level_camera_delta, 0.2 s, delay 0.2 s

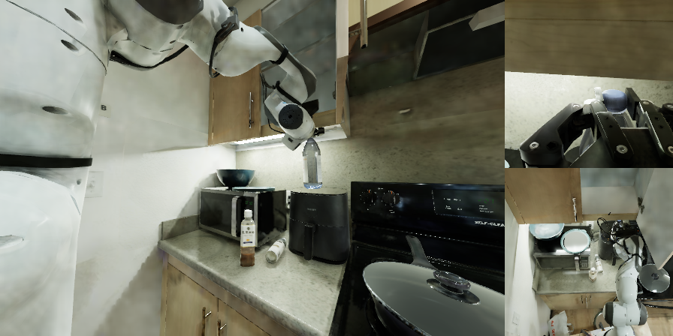R 272 -198 726, 49 -8 87, 87 -3 -49, 32. Camera 359, 0 -6 100, 100 -1 0

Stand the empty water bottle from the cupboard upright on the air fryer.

R521509521500503504468
